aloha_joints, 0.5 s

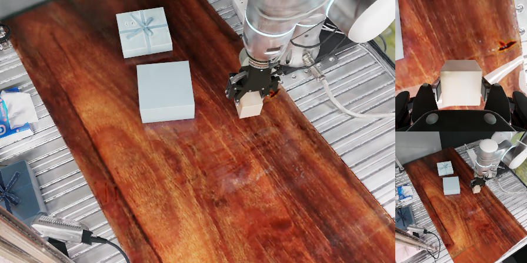R joints -60 30 96 138 42 42 111, 238 133 96, -1 -1 -100, -96 27 1, 57. Camera 630 549 998, -23 -39 -89, -89 46 2
[-1.045, 0.528, 1.675, 2.412, 0.740, 0.736, 1.941, 0.60]

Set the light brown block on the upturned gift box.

[-0.896, 0.526, 1.423, 2.388, 0.662, 0.619, 1.950, 0.42]
